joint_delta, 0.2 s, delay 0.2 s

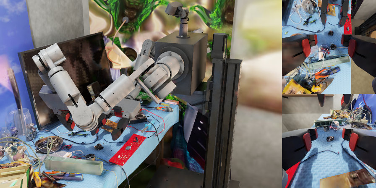R joints -24 89 126 62 -109 -42 10, 352 203 69, 7 95 -29, 100 -7 0, 106. L joints -134 -52 101 -99 -87 118 46, 382 352 164, -6 -54 -84, -100 3 5, 106. Camera -420 1593 866, 35 -87 -34, -93 -37 0

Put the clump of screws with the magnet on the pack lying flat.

R492503506500514508485500 L491502505500500504495500
